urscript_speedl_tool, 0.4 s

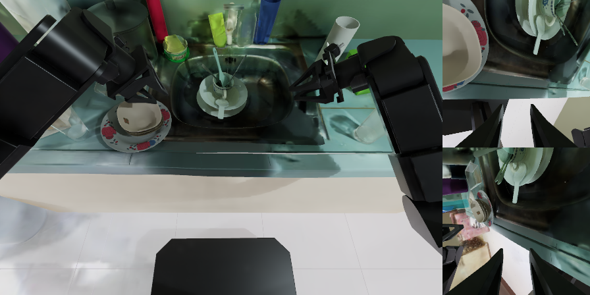R 190 355 358, -76 64 12, 63 77 -10, 31. L -140 334 324, 44 88 17, 82 -47 31, 32. Base. Camera 511, 1 87 49, 100 -1 0

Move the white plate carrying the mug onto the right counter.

speedl(in_tool([0.000, 0.000, 0.000, 0.00, 0.00, 0.00]), a=5) # right
rq_move(174) # right
speedl(in_tool([0.000, 0.000, 0.000, 0.00, 0.00, 0.00]), a=5) # left
rq_move(173) # left
set_base([0.049, 0.009, 0.000])
